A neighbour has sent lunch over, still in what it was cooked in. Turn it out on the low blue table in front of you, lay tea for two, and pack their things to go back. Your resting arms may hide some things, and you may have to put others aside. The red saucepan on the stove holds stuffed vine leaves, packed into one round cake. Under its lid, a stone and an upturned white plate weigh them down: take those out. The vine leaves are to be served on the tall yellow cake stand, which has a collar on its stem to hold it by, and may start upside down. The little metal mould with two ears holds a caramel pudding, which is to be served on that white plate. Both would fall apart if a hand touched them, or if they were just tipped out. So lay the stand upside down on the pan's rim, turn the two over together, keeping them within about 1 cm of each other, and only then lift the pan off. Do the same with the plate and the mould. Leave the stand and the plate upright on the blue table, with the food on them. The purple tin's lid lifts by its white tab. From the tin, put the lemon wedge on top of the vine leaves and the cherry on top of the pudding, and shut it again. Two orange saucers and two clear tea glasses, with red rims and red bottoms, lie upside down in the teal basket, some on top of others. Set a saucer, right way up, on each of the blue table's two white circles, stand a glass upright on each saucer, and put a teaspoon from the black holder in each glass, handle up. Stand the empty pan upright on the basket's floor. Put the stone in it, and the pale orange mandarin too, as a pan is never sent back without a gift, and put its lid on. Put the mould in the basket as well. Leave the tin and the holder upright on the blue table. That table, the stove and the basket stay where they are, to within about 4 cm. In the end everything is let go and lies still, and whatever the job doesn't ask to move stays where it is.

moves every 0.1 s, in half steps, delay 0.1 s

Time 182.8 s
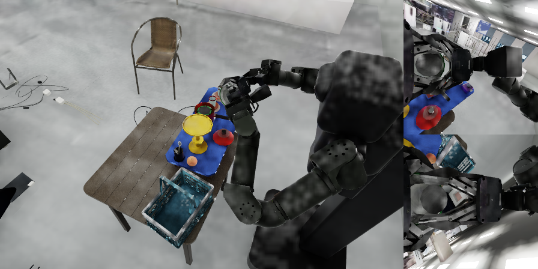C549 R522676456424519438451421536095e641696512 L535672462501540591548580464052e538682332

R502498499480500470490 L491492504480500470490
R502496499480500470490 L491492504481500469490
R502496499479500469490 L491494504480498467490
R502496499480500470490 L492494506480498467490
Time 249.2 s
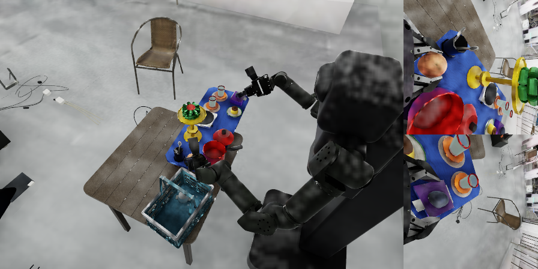C549 R562750556451566557576501564076e656717487 L487753432478567571596501528047e562711338

R488512514 L496474455
R488510514 L497484460
R490510513 L496486465
R490508510 L498490471
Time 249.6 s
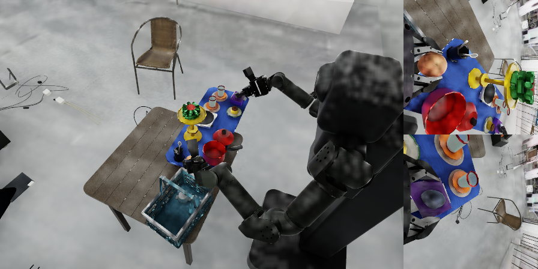C549 R560753559451566557576501564076e654717488 L486747424478567571596502528047e562710332

R490508510 L498492474
R488508511 L499494476
R491510512 L499494478
R495504506 L499498486
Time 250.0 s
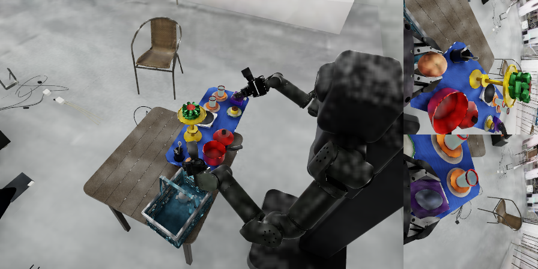C549 R558755561451566557576501564076e653716489 L486745420478567571596502528047e562709328

R496502505 L500498487
R495500504 L499498486
R498500504 L498498484
R498498504501500502460 L499496486
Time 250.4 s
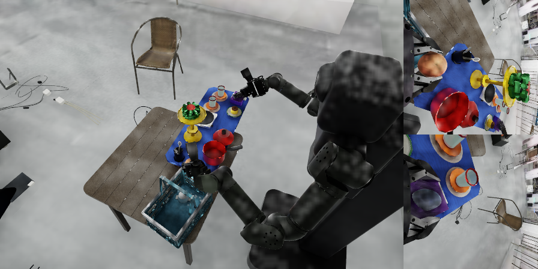C549 R558756561451566557576501564076e652716490 L486744418478567571596502528047e563708327

R500498503501500502460 L501496484
R500500500500500500460 L499498486
R500502500502500499460 L498500491
R500500500502500499460
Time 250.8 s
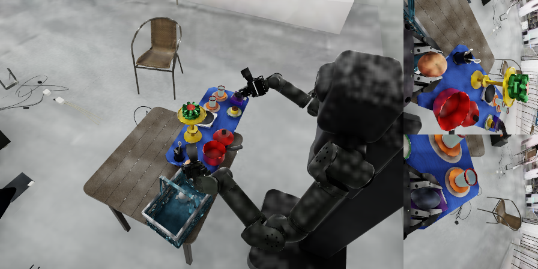C549 R557755562451566557576501564045e652716490 L486743416478567571596502528047e563708325

R500500500500500500460
R500500500500500500460
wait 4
R500492500
R500484500
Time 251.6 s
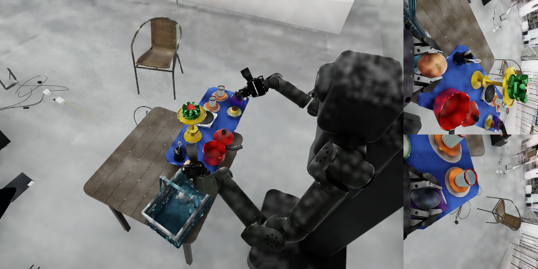C549 R558755562451566557576501565045e652716490 L486743416478567571596501528047e563708325

R499464498
R496448495
R488448481500490500490
R482460463500478500490
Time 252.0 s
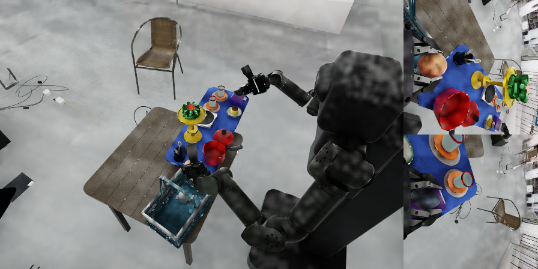C549 R558749560451567556576500566045e652715491 L486743416478567571596501528047e563708325

R480474450502472499490
R480488437502470496490
R479496430501468494490
R478494431502468496490
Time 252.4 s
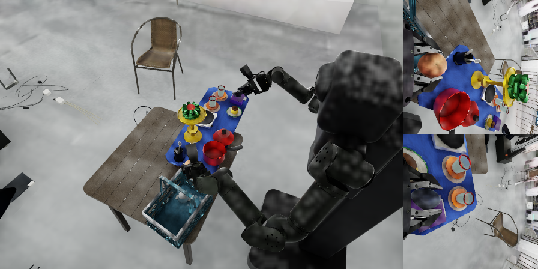C549 R553745549442567546561499579045e654714493 L486743416478567571596501528047e563708325

R478494431502468496490
R479496430501468494490
R478494431502468496490
R478492431500468497490
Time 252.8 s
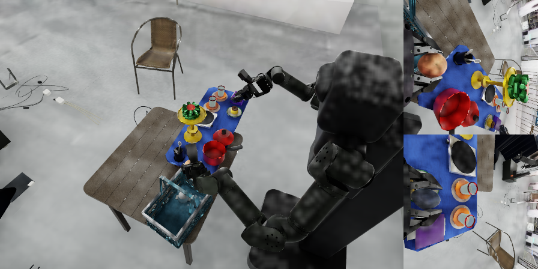C549 R549744535435569532542497591045e656711497 L486743416478567571596501528047e563708325

R478490431502468496490
R476488433502468496490
R475486431500468497490e492470536
R479484433500468497490e490468536
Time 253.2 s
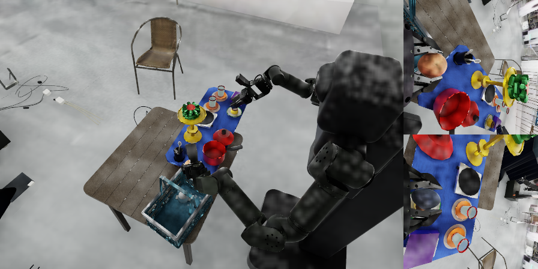C549 R545743521432571517520497598045e656707502 L486743416478567571596501528047e563708325

R479484436503468498490
R476486433503468498490
R478486431502468496490
R479484433502468496490
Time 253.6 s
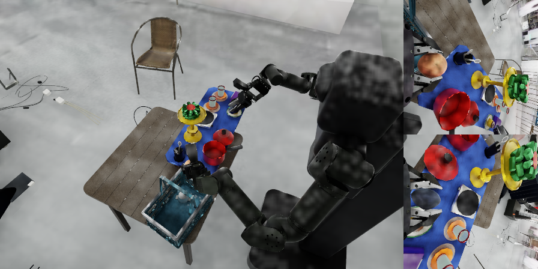C549 R540740505432573499495496600045e652702508 L486743416478567571596501528047e563708325

R476482435503468498490
R476484435503468498490
R477484434503468498490
R477484434502470496490
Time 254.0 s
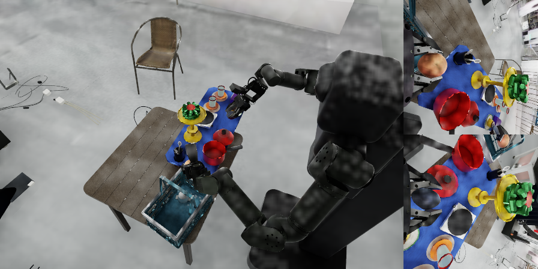C549 R536738492436575484472496596045e645697512 L486743416478567571596501528047e563708325

R477484434500470497490
R476482433502468499490e452470516
R476486433502468499490e450468513
R476488435503468498490
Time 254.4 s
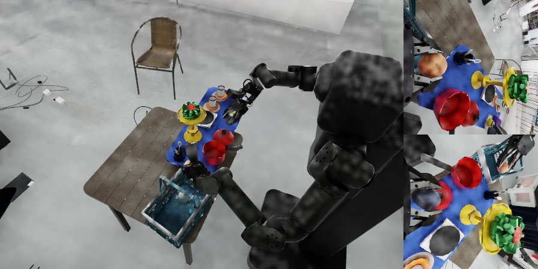C549 R532736479441576472454497589045e637694514 L486743416478567571596501528047e563708325

R474496437502470496490
R471502432500468497490
R467510437500468497490
R468516439500470497490
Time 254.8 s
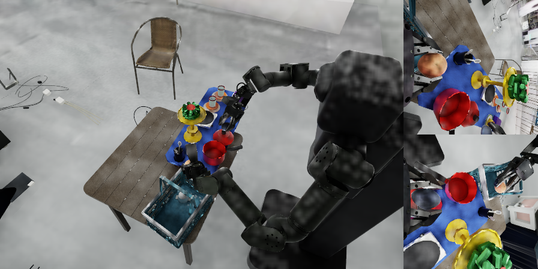C549 R527736467451578460435498576045e626689513 L486743416478567571596501528047e563708325

R468518439502470499490
R468520439503468498490
R468522439502466496490
R468522441502464496490
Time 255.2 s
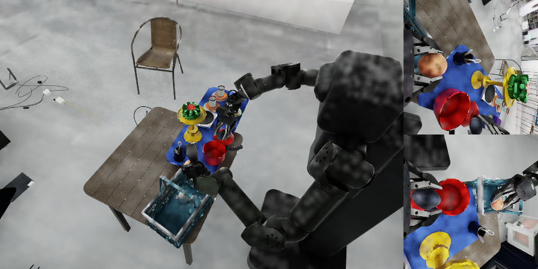C549 R521740454463579451419499559045e615687509 L486743416478567571596501528047e563708325

R471528449500472497490
R474530457502482499490
R483534468502492499490
R487530473
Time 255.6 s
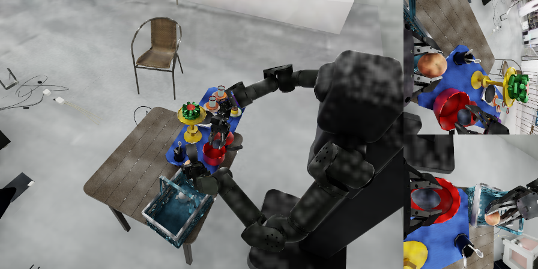C549 R516746444474580446411501545045e605686503 L486743416478567571596501528047e563708325

R491530482
R495528484
R496524488
R494520489
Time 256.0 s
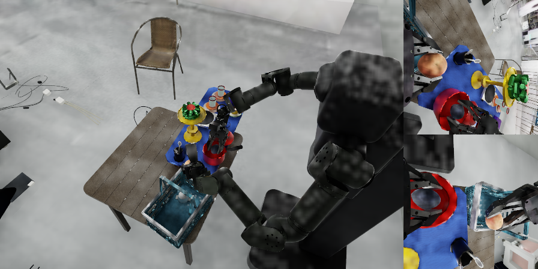C549 R515752441474580446410501544045e603688499 L486743416478567571596501528047e563708325

R496520491
R497518492
R500512493
R498510494
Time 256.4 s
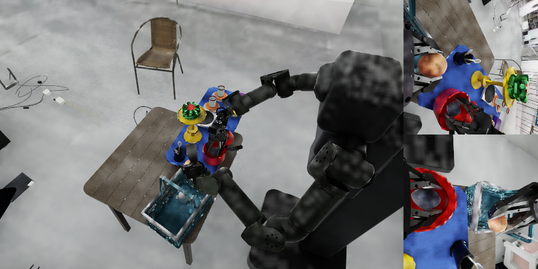C549 R514755440474580446410501544045e602690497 L486743416478567571596501528047e563708325

R497510492
R497510492
R497510492
R498510494
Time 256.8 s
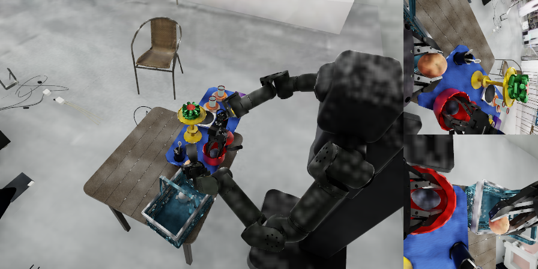C549 R513757439474580446410501544045e602691496 L486743416478567571596501528047e563708325

R499506496
R499502496
hold
hold
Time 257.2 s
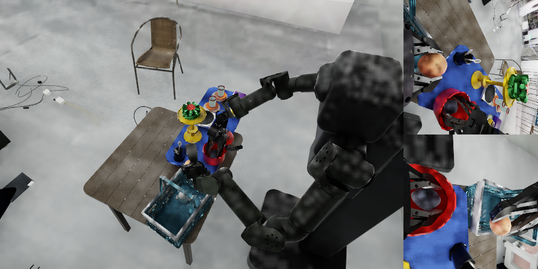C549 R513758439474580446410501544045e602691495 L486743416478567571596501528047e563708325

hold
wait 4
R500500500500500500514
R500500500500500500508
R500500500500500500506
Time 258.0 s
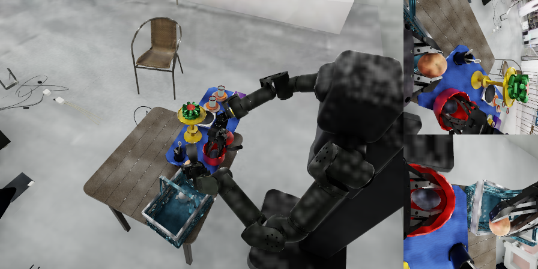C549 R513758438474580446410501544049e602691495 L486743416478567571596501528047e563708325

hold
hold
hold
L506496505
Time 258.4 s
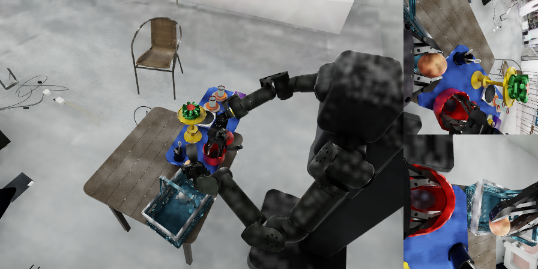C549 R513758438474580446410501544052e602691495 L486743416478567571596501528047e563708325

L513490513500504500490
R501492504 L524476532498510501490
R502486506 L537468545496514501490
R505468516500500500494 L543466553496518501490
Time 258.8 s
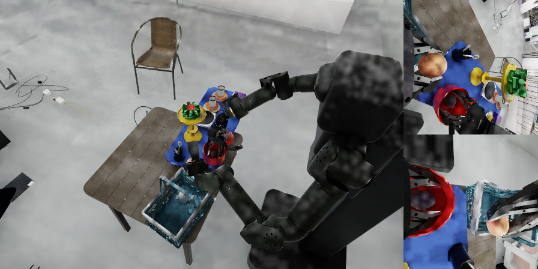C549 R513758438474580446410501544052e602691496 L489741419481568571597501525047e562707326

R508452524500500500494 L545474556497520502490
R511442537 L542486551497518502490
R517440545 L541494547497518500490
R514450542 L534498537497514500490
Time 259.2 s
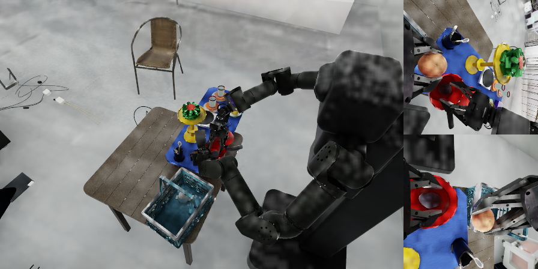C549 R516748444475580446410501544047e605687502 L499738429491570571599501511047e558706329

R513456540498508507500 L526500531498512501490
R516460541494516512500 L526504528498512501490
R521464547495520514500 L526504528497512500490
R523466543495520514500 L526506528497510500490
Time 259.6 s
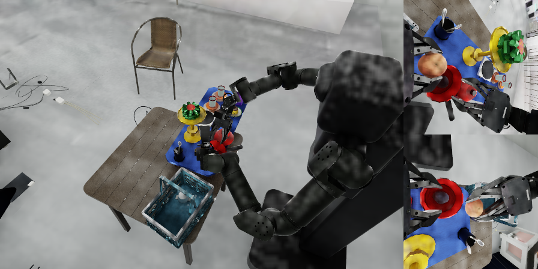C549 R519740452464577447415495552047e614685510 L504739434497572570600501503047e557705332

R525460546494518512500 L527508529498512501490
R528460554496516511500 L533512530497514500490
R528458559497518512500 L534512532496514501490
R519472538498512507500 L521504524498510501490
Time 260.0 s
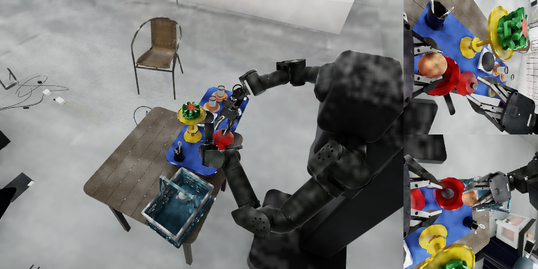C549 R523732461452572450421490561047e625685515 L509741438502573568600501496047e555705334

R523478540496512508500 L522510526498510501490e490494510
R529476551494516512500 L526518531498510501490e491494514
R538486566495522514500 L527524529498510501490
R542496561495522514500 L521522527
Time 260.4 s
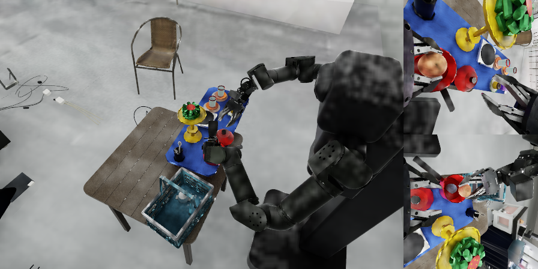C549 R528727470441566453430486570047e637683520 L514744443506574567599501490047e554705337

R548510559494522515500 L513522523
R548518559494524515500e594484508 L510522520
R551528557495524514500e586478504 L508522514
R550528555495522514500 L507520512
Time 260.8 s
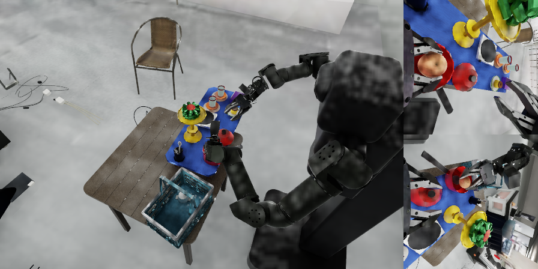C549 R536728483424554463446480582047e657679523 L516749447507574567599502488047e555706340

R551528557494522512500 L505518514
R551530560493524513500 L505518514
R548532559494524512500 L506518511
R548534559494522512500 L506516511
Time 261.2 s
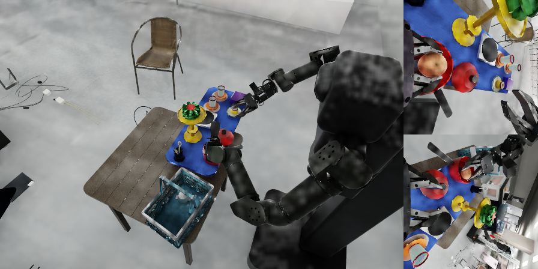C549 R545732495413543475463479591047e668672523 L516752449507574567599502488047e556707341

R543530560494522515500 L504512509
R543534563494524512500 L503510508
R542534561494524512500 L502506506
R540532562494524515500 L504502505
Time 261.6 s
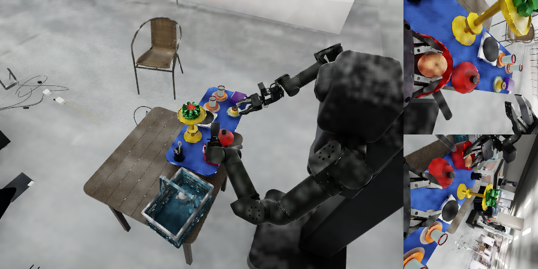C549 R552736507405531488482480596047e673671522 L516754450507574567599501488047e556707342

R539534561494524515500 L504500505
R538534559494524515500
R536532560494524515500
R536530560494524515500
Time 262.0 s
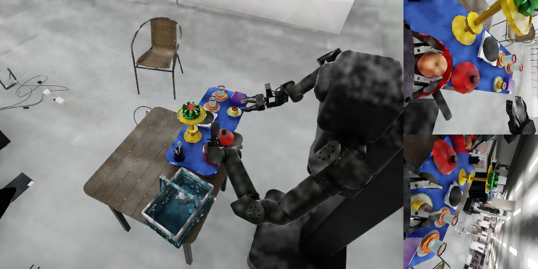C549 R559741520402518504501483599047e675676519 L517754450507574567599501488047e556707342

R536530560494524515500
R536528560495526516500
R535526562495526516500e514558459
R533526560495524516500e510558457
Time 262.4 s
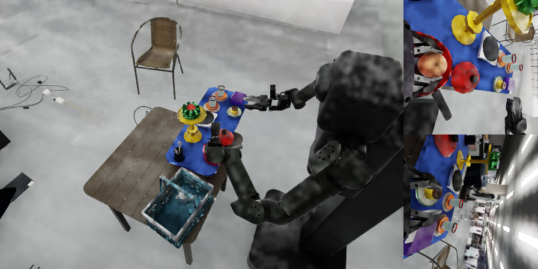C549 R565746530402508519518488598047e677685515 L517754450507574567599501488047e556707343

R530522555495520514500
R525518549494518512500
R519510541496516511500
R515510533497514510500
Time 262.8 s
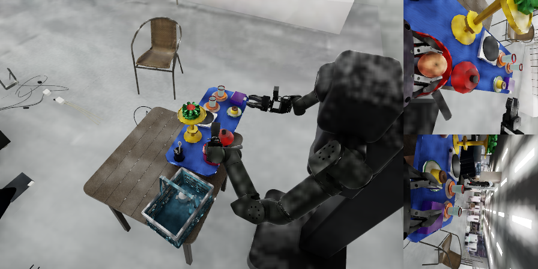C549 R571750540405500532532494595047e678694508 L517754451507574567599502488047e556707343

R512506529499510508500
R509506526498510507500
R508504524498508507500
R507504520499506506500
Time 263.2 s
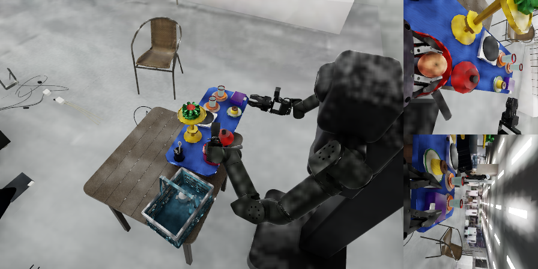C549 R574752545408496539539498592047e676699504 L517754451507574567599502488047e556707343

R504500515
R501498512500504503500
R503500513498506504500
R504502512498504504500
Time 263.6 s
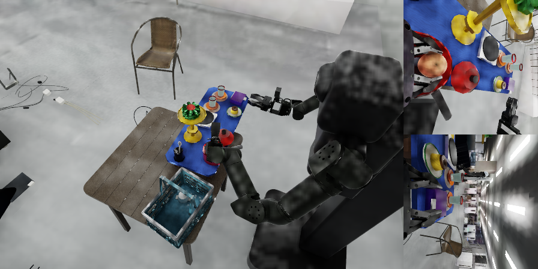C549 R575753548410494542543499591047e675701502 L517754451507574567599502488047e556707343

R505500514498504504500
R505500516501506504500
R501500512
R499500506
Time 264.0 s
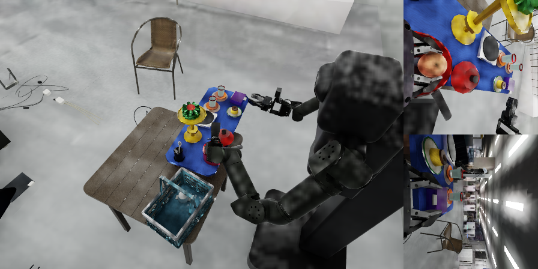C549 R576754550411492545545501589047e675703501 L517754451507574567599502488047e556707343

R498496504
R500496503
R500496503
R498496504
R498496504
R500496503
R500498503
R500498503
R500498503
R497496502
R497496502
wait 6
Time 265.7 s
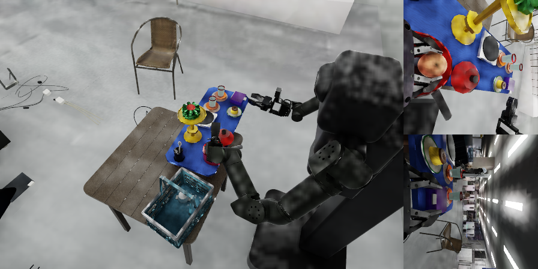C549 R576754550411492545545501589047e674704500 L517754451507574567599502488047e556707343

R498504501 L500500500500500500514
R497508502 L500500500500500500511
R490514503 L500500500500500500509
R486518505498502501500
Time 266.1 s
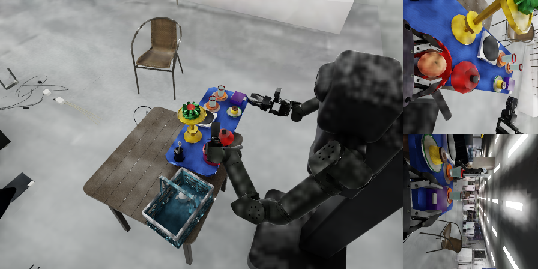C549 R575754551411492545545500589047e673705500 L517754451507574567599502488056e556707343

R484518505 L499494496
R484516505 L500488493
R484512505 L495476484
R485510504 L493466478
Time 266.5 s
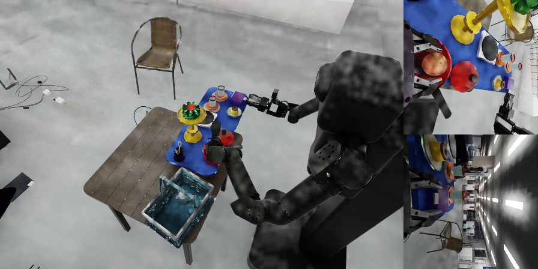C549 R572757553412491546546501589047e668708497 L518752450507574567599501487057e556707341

R485510504 L487460470496490498464
R486508505 L486462465493482498464
R488506504 L487470473494478499474
R491504502 L493484480496478498492
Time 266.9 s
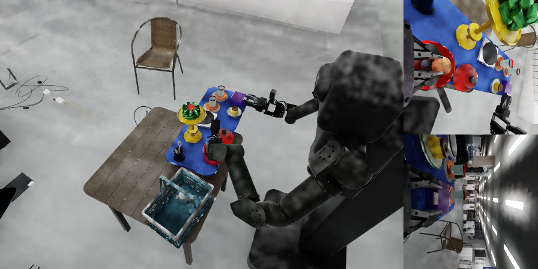C549 R570759554412491546546501589047e665710497 L515745445502576565600501496026e555706340

R493502500 L496492485495480496500
R493502500 L497492487495480496500
R493502500 L495490486492472496500
R493502500 L495490484491466494500
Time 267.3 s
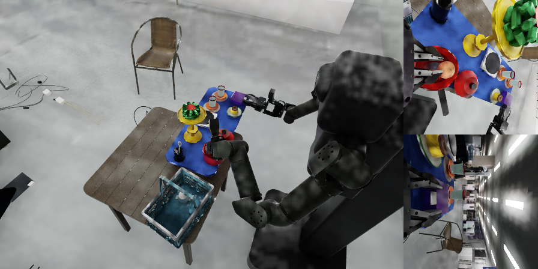C549 R568758555412491546546501589047e664710497 L514743441493579561599500512021e557708342

R496504498499500498460 L499492488492464496500
R498504497499500498460 L498496491492464496500
R499502496500498500465 L501498492492464493500
R503502498500498500473 L491496474485458494500e444454492
